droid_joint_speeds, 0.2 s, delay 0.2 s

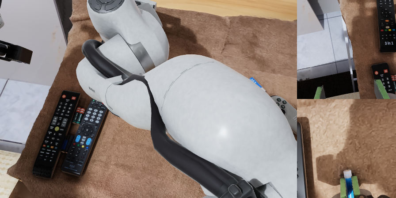R joints 40 54 -1 -70 -16 137 51, 659 179 14, 31 0 -95, -1 -100 0, 9. L joints -27 -23 43 -156 26 164 -5, 491 390 180, 47 -1 -88, 0 -100 1, 70. Camera 152 -5 750, 48 13 -87, 27 -96 0

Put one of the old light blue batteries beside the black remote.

[0.00, -0.02, 0.00, -0.01, 0.00, -0.02, 0.00, 0.72, 0.00, 0.00, 0.00, 0.00, 0.00, 0.00, 0.00, 0.20]
